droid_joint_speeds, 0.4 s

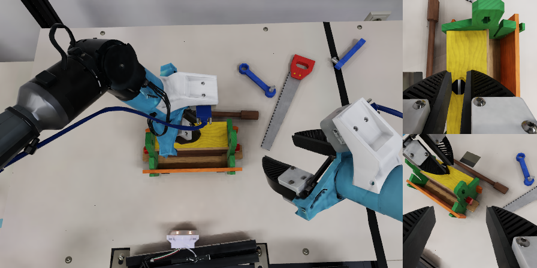R joints -6 50 -41 40 59 -49, 222 -167 200, 50 51 -70, 58 -80 -17, 60. L joints -34 108 -85 -25 59 68, 309 -24 103, 0 -44 -90, -100 0 -1, 17. Camera 105 -31 619, 34 -1 -94, -3 -100 0

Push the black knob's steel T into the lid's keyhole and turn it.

[0.00, 0.00, 0.00, 0.00, 0.00, 0.00, 0.36, 0.00, 0.01, 0.01, 0.00, -0.01, 0.01, 1.00]
